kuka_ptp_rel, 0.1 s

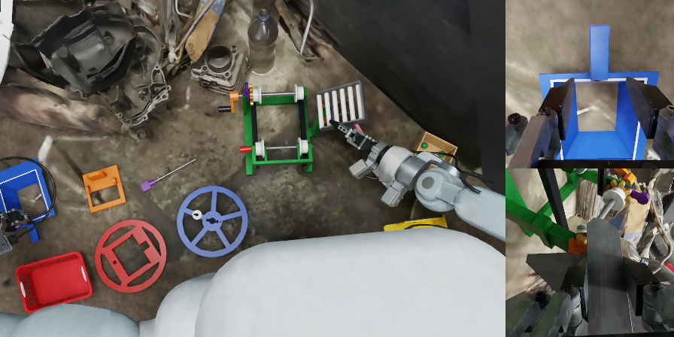R joints -56 27 -31 93 -68 -8 21, 418 -190 212, 70 60 -38, -2 55 83, 29. L joints 8 -14 86 -60 73 -33 -7, 245 657 94, 0 2 -100, -31 95 1, 46. Camera 104 48 1194, 22 -2 -98, -9 -100 0

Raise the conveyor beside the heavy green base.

R: PTP_REL {A1 -0.23, A2 1.25, A3 0.26, A4 -3.13, A5 1.67, A6 2.17, A7 4.59}
R: GRIP(0.0)
L: GRIP(45.8)
